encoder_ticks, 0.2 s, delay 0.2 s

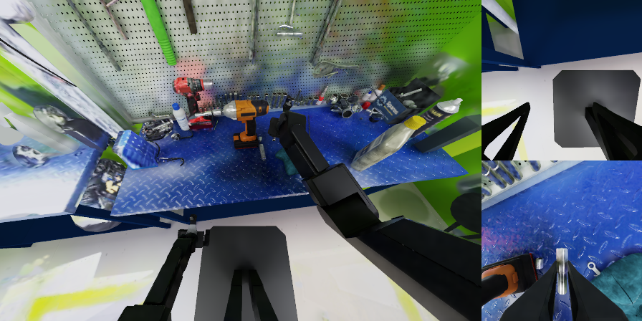R joints -27 9 29 -86 -23 -39 73, 631 -129 54, 48 10 -87, -15 -97 -19, 16. L joints -25 -6 0 73 6 -2 -30, 242 245 -257, 30 -1 -95, -1 -100 0, 99. Torso joints 14. Base. Camera 217 23 520, 50 0 -86, 0 -100 -1
1744,2148,2375,1074,1791,1609,2878,16,1759,1975,2042,2875,2118,2025,1707,99,14,0,0,2048

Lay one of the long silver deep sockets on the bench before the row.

1677,2148,2373,1205,1725,1715,2821,10,1759,1975,2042,2875,2118,2025,1707,99,14,0,0,2048
